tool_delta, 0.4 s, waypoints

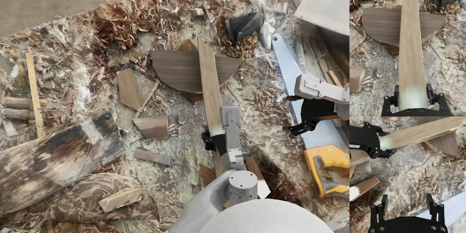R 283 1000 274, -60 79 11, 19 0 98, 70. L 113 1089 252, -12 70 71, 99 2 16, 49. Camera 1162, 0 97 26, 100 0 0

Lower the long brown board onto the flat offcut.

R500500500500500500501 L492500510499499499486
